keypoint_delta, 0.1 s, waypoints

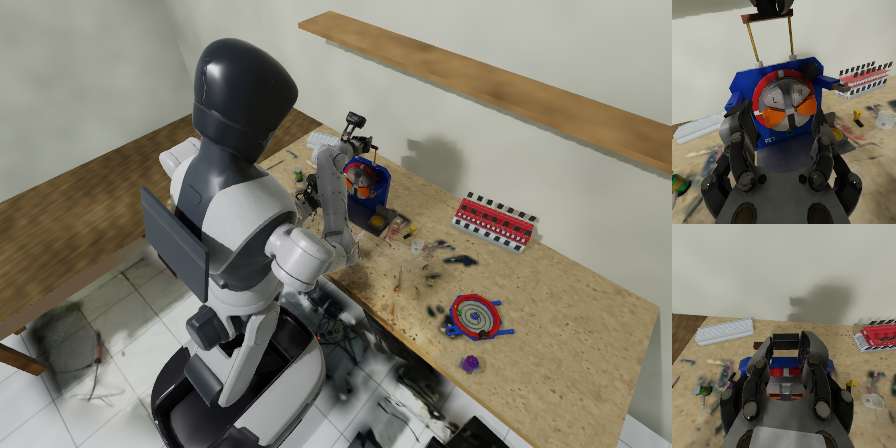R 121 793 1073, 58 25 78, 80 0 -60, 35. L 11 948 978, 80 -21 57, 60 14 -79, 75. Camera 1164, 0 77 63, 100 0 0

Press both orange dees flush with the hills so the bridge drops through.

R500512501528504477471504519 L529523479487500535476513515
